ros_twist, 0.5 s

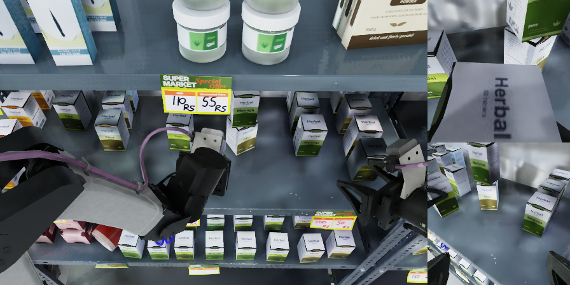R 243 -223 187, 77 55 -33, 57 -82 -2, 78. L 343 48 102, 88 -20 -42, -22 -97 -1, 54. Camera -82 34 672, 63 1 -77, 1 -100 0

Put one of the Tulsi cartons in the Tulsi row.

right_twist: {linear: {x: 0.000, y: -0.002, z: -0.001}, angular: {x: 0.00, y: 0.00, z: 0.00}}
right_gripper: {position: 0.079}
left_twist: {linear: {x: 0.000, y: 0.000, z: 0.012}, angular: {x: 0.01, y: -0.02, z: -0.66}}
left_gripper: {position: 0.044}
